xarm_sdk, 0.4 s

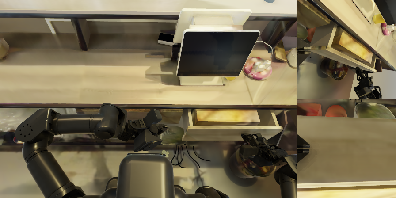R 366 -571 -75, 72 19 -67, 68 -1 73, 0. L 334 -100 112, 28 -77 -57, -94 -34 0, 0. Camera -2 2 958, 51 -3 -86, -1 -100 2
right.set_servo_cartesian([366.1, -571.2, -75.4, 132.6, -7.6, 97.7])
right.set_gripper_position(0)
left.set_servo_cartesian([334.4, -100.0, 112.0, 179.8, -54.9, -69.7])
left.set_gripper_position(0)

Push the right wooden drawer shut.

right.set_servo_cartesian([438.3, -556.7, -73.0, 132.2, -7.6, 98.2])
left.set_servo_cartesian([334.4, -100.0, 111.9, 179.9, -55.0, -69.8])
